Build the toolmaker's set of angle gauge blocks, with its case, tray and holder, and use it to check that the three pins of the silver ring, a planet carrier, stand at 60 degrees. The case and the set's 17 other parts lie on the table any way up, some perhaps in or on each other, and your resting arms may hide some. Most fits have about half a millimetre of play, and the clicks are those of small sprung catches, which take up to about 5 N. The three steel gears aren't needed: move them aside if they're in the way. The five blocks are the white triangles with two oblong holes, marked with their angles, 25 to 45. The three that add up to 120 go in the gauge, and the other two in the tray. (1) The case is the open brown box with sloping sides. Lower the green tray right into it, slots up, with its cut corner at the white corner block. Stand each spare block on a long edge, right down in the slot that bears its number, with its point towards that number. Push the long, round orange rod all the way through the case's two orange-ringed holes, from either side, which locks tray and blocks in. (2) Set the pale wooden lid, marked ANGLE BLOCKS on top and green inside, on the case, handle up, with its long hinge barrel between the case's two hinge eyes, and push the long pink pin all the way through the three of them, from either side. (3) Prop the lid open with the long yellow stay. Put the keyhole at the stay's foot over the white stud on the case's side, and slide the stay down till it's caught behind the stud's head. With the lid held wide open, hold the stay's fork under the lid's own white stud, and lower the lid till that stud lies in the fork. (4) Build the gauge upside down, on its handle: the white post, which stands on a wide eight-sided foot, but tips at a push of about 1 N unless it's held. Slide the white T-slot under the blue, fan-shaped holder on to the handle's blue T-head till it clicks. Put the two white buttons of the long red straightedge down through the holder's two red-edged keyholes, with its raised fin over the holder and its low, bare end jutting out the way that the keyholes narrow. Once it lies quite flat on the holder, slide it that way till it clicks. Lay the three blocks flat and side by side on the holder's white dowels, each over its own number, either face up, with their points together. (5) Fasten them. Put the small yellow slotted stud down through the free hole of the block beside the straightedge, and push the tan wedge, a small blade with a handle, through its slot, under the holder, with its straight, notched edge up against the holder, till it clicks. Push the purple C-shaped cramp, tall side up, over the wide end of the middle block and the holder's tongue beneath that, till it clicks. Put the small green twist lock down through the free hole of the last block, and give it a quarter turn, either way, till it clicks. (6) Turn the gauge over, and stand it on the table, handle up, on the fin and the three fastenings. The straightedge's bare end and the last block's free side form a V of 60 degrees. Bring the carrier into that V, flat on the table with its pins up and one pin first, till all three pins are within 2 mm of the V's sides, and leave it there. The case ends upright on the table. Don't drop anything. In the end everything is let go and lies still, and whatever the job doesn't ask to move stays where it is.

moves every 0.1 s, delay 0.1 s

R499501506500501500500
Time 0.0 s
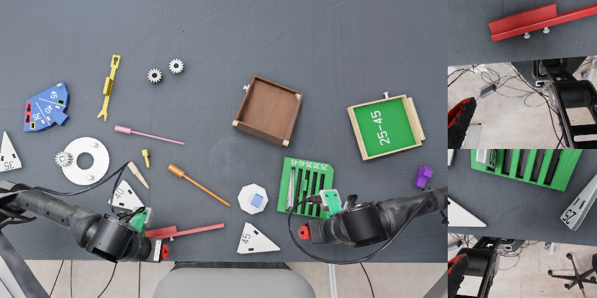C584 R559715225495599484600506507098 L453714215507596475599491494098

R495502522501504499500
R492503544503507498500
R488502562505509498500
R486499573505511498500
R485494578506511498500
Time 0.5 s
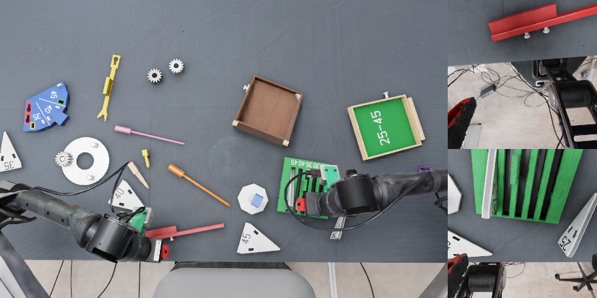C584 R557716247498599488600501493098 L453714215507596475599491494098

R486490577506511499500
R487487568505510500500
R489487554505508500500
R491490534504505501500
R493495515
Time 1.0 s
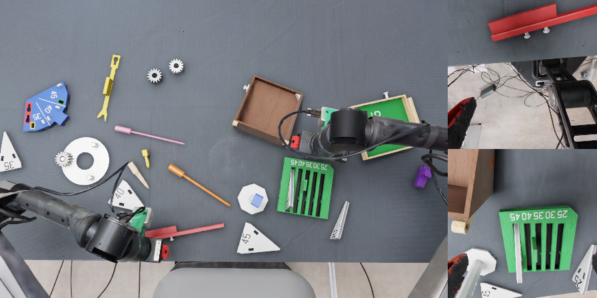C584 R554711276498600496597501477098 L453714215507596475599491494098

R496499504
R498500501
R498500501
R498500501
R498501501
hold
R497503507
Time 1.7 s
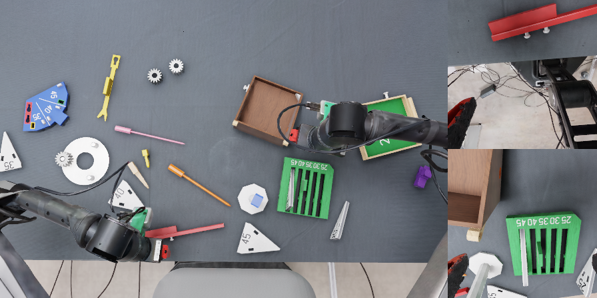C584 R553711277498600496597501477098 L453714215507596475599491494098

R494511523500503500500
R490520540501507499500
R488529549501509499500
R487533547501508498500
R489531539501506498500
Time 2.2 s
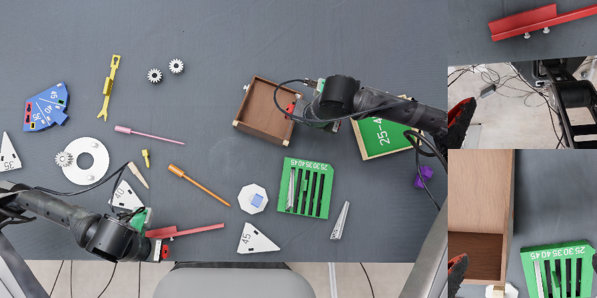C584 R552719297499600499594501465098 L453714215507596475599491494098

R490522523500503499500
R493511507
R496505500
R499502499
hold
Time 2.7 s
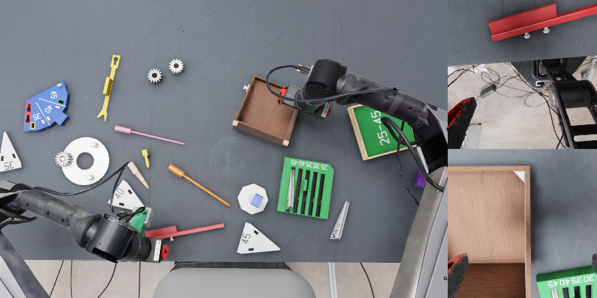C584 R549724303500600499593500462098 L453714215507596475599491494098

hold
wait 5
R500507500500500500460
R500512501500500500460
R500512500500500500460
R499513499499500500460
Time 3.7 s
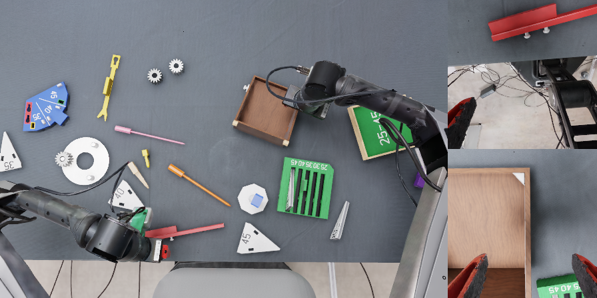C584 R550728303500600500593500462053 L453714215507596475599491494098

R499514499499500500470
R499513499500500500486
R499512499
R499512499
R499512499
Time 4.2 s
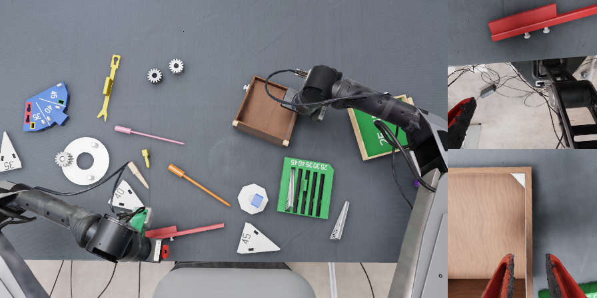C584 R550733304500600500592500462023 L453714215507596475599491494098

R499512499
R499509500
R499506500
R499505500
R499505500
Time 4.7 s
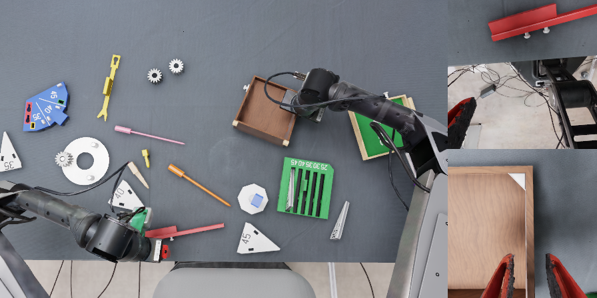C584 R549737303500600500593500462023 L453714215507596475599491494098

R500505500
R500503500500500500477
R499501500500500500477
R499500500500500500490
hold
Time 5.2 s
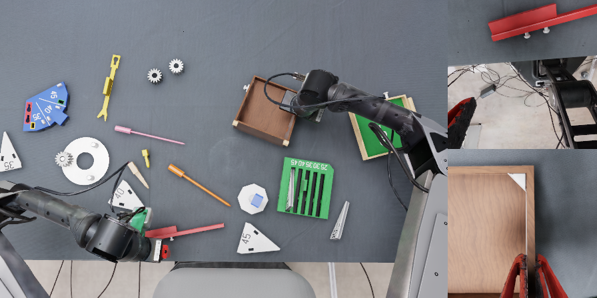C584 R549738303500600500593500462005 L453714215507596475599491494098

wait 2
R500497500
R500493500
R500487500
R501484501
R500479501
R499480505
R499483507
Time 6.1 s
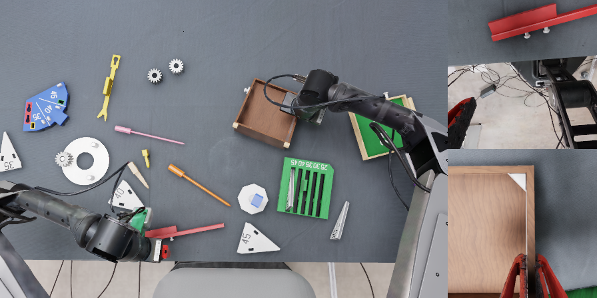C584 R550735302501600498593498463005 L453714215507596475599491494098

R499488506
R499490504
R498491504
R499491505
R498491505
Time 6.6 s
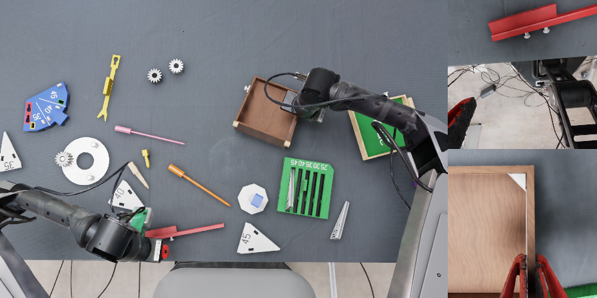C584 R550734302501600498593499462005 L453714215507596475599491494098

R499492504
R499495503
R499498501
hold
hold
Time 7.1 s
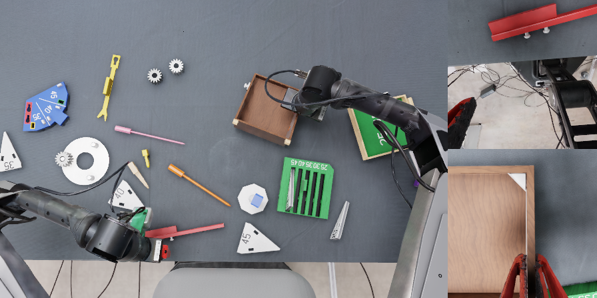C584 R549732303500600500593499462005 L453714215507596475599491494098

R483500496500492500496
R453501487500476500496
R440501482500471500496
R452501484500482501496
R478502491500493500496
R499503497
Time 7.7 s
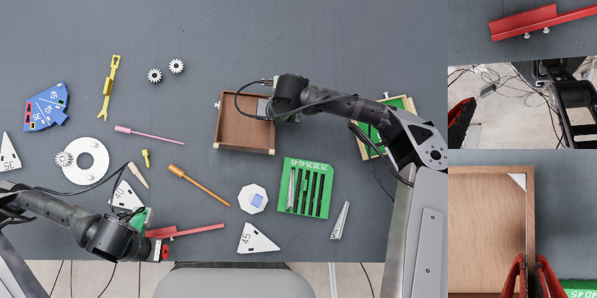C584 R532732298499600500599501489005 L453714215507596475599491494098

R505503500
R503503500
R502503499
R501503499
R501502500
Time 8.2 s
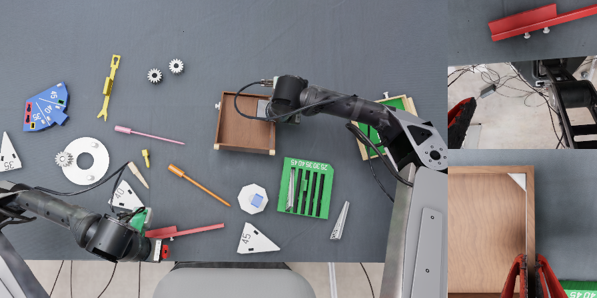C584 R534732299501600500599499489005 L453714215507596475599491494098

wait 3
R500502500
R500505501
R500506501
R499506501
R497504500
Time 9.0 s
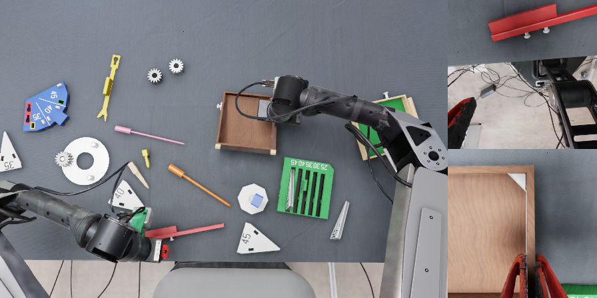C584 R535734299502600500599498488005 L453714215507596475599491494098

R497503500
R497504500
R497504500
R497504500
R497503499
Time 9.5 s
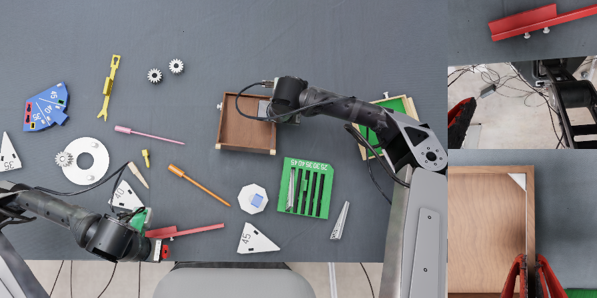C584 R535736299501600500599499489005 L453714215507596475599491494098

R497503500
R498503500501500501496
R498502500
R499502500
R499502500
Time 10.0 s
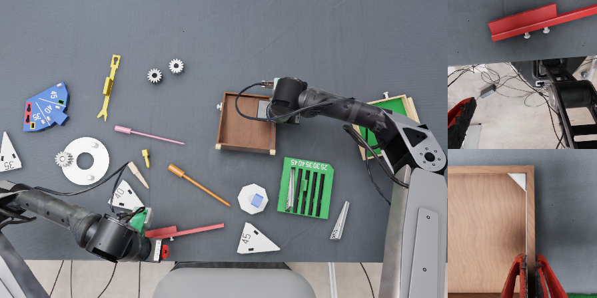C584 R535737299501600501599499489005 L453714215507596475599491494098

R499503500
R499502500
R499503500
R499503500
R499504499
R499504499
R498504498
R499504498
R499504498
R499504498
R499504498
R499503498
R499502499
hold
R499501500500500500523
R499501500500500500523
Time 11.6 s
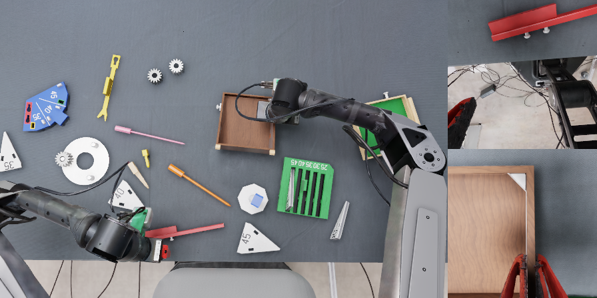C584 R534738300500600502599500489010 L453714215507596475599491494098

R500500499499500500516
R502500499
R503500500
R502500499
hold
R501495499
R501490499
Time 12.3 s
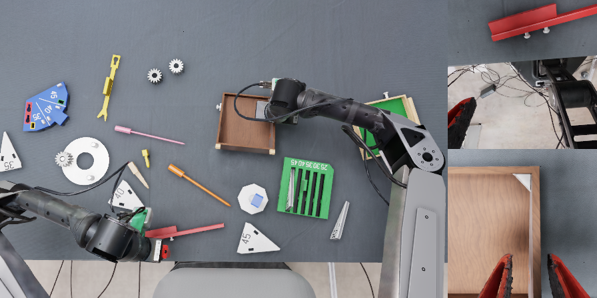C584 R533738299500600501599500489026 L453714215507596475599491494098

R501488500
R502487502
R502485501
R501484501
R501482501
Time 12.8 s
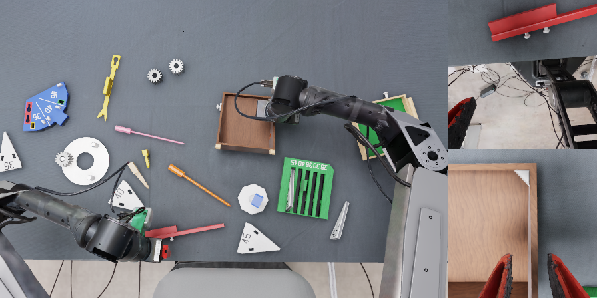C584 R533733299500600500599500489026 L453714215507596475599491494098

R501484501
R502484501
R502483501
R501482501
R501486502
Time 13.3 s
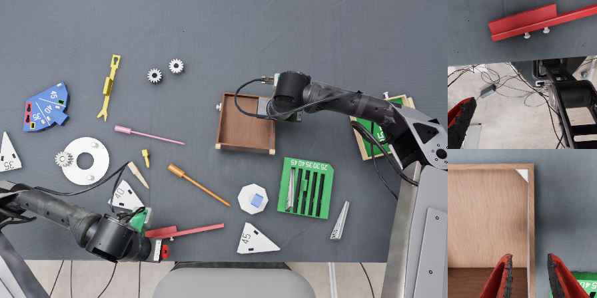C584 R533726299500600500599500489026 L453714215507596475599491494098

R501492502
R501497500
hold
hold
hold
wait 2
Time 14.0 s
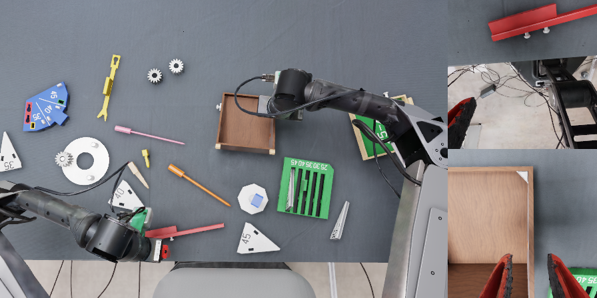C584 R533724299500600501599500489026 L453714215507596475599491494098

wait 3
R501499499500496500500
R502499498500491500500
R503499497500487500500
R505499496499485500500
R506498495499482500500
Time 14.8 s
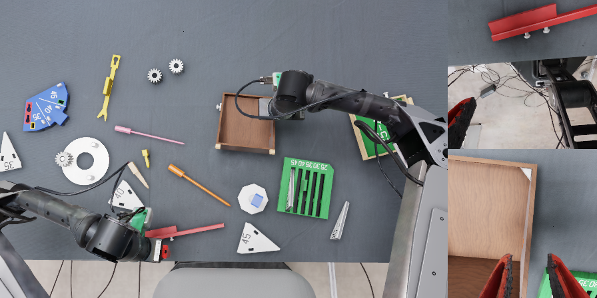C584 R534723298500600500600500506026 L453714215507596475599491494098

R506498494499479500500
R506498494499477500500
R507498494499476500500
R508497493499475500500
R508497493499474500500
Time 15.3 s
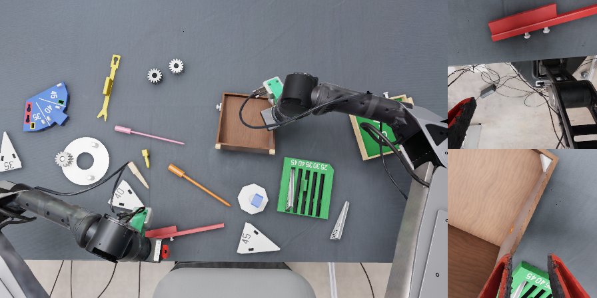C584 R537722295500600499588501547026 L453714215507596475599491494098

R508498493499474501500
R507498493498474501500
R507498494498476501500
R507497495499477501500
R507497495499478501500
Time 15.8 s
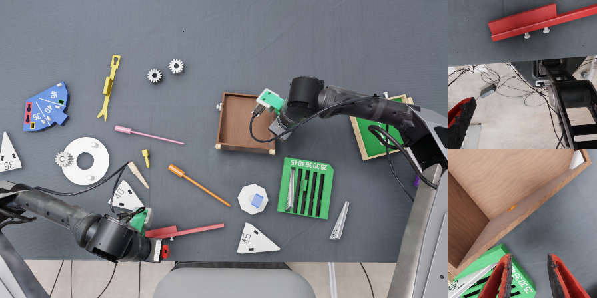C584 R540721292499600496557504582026 L453714215507596475599491494098

R506498495499481501500
R505499496500484501500
R504499496500486501500
R503499497500490500500
R502499499500494500500
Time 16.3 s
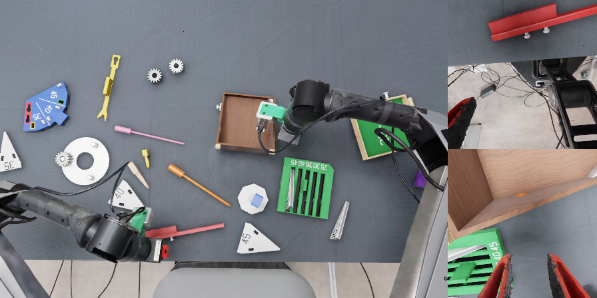C584 R543720289499600495532505595026 L453714215507596475599491494098

hold
hold
hold
hold
hold
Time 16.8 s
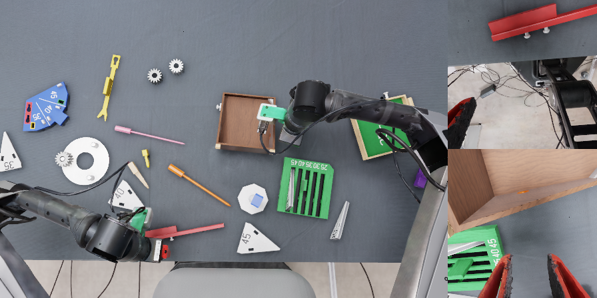C584 R543720289499600495530505595026 L453714215507596475599491494098

R500501499
R501501497499496500500
R502502495499492501500
R504504492499489501500
R506505490499486501500
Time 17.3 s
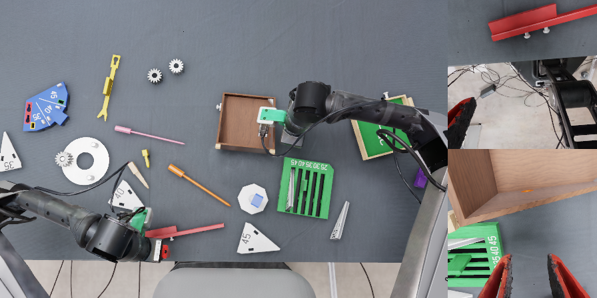C584 R543720288499600495519505598026 L453714215507596475599491494098

R507507488499482501500
R508508485498480501500
R509508483498478502500
R509509482498476502500
R510509482498475502500
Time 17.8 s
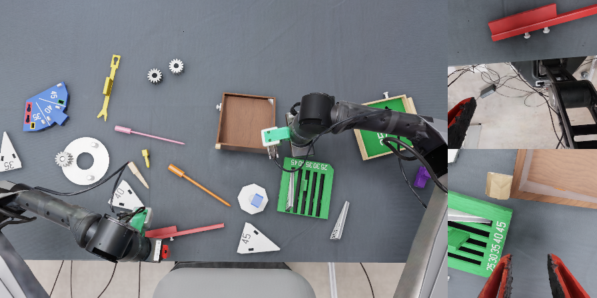C584 R546722281499600492478508597026 L453714215507596475599491494098

R510509480498474503500
R510508479498474503500
R510508479498474503500
R510507479498474503500
R509507479498474504500
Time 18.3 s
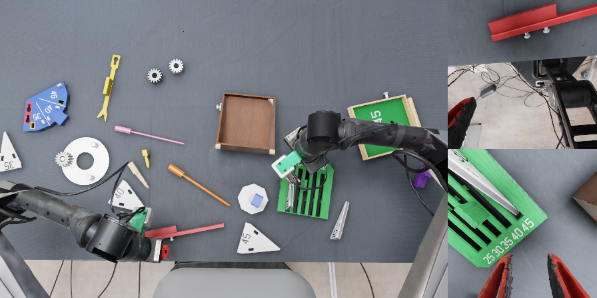C584 R550725271498599488433508574026 L453714215507596475599491494098

R509507479498474504500
R509506480499476503500
R508505481499478503500
R507504482499480504500
R506504484499482503500
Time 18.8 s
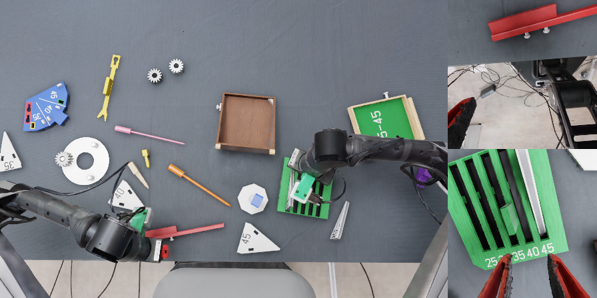C584 R553727262498599485407503536026 L453714215507596475599491494098

R506504486499485502500
R504503488499488502500
R503503491499492502500
R502502495499495501500
R501502498
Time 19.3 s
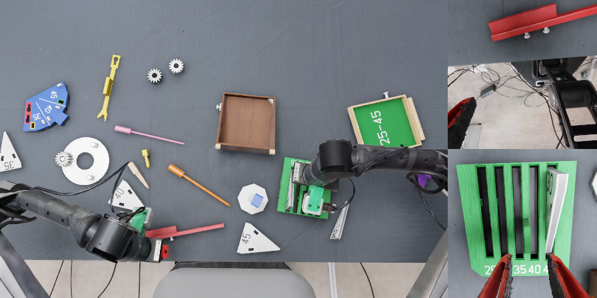C584 R555728257497599483401500517026 L453714215507596475599491494098

hold
hold
hold
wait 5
R500506499500500500495
R500512499500500500495
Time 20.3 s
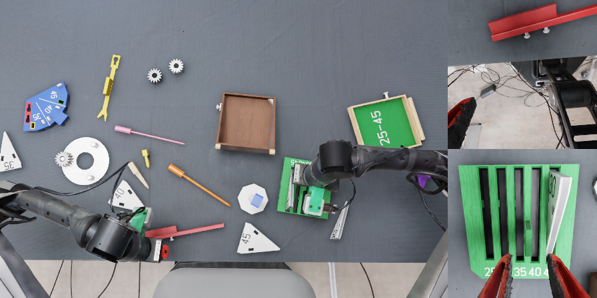C584 R555728257497598483401500517026 L453714215507596475599491494098

R499516498
R499516498
R498516498
R498515497
R498514497
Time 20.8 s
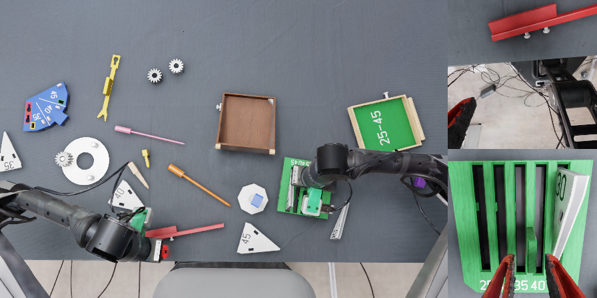C584 R555735256498599483401501516022 L453714215507596475599491494098

R499513497
R499513498
R499510498
R498507498
R498506499
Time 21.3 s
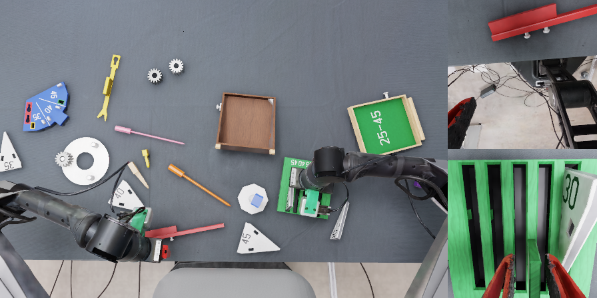C584 R555740255498598483401501516022 L453714215507596475599491494098

R499505500
R499503500501501501478
R499502501501501501478
R500501500500500500491
R500501500500500500494
